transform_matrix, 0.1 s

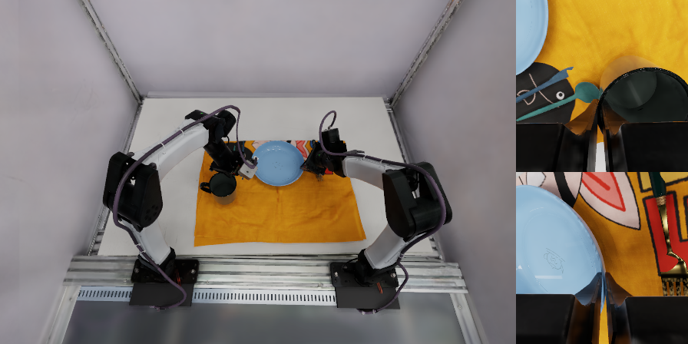R 372 -144 42, 55 28 -78, -23 -85 -47, 4. L 291 115 111, -17 -41 -90, -89 46 -3, 5. Camera -111 16 850, 49 1 -87, 2 -100 0
right matrix: 0.801 -0.227 0.554 0.372 -0.437 -0.854 0.282 -0.144 0.410 -0.468 -0.783 0.042; gripper: 0.004
left matrix: -0.424 -0.889 -0.174 0.291 -0.792 0.457 -0.405 0.115 0.440 -0.034 -0.898 0.111; gripper: 0.005

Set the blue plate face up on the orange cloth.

right matrix: 0.785 -0.233 0.574 0.378 -0.455 -0.846 0.278 -0.146 0.421 -0.480 -0.770 0.041; gripper: 0.000
left matrix: -0.427 -0.867 -0.256 0.272 -0.759 0.498 -0.420 0.106 0.491 0.015 -0.871 0.103; gripper: 0.000
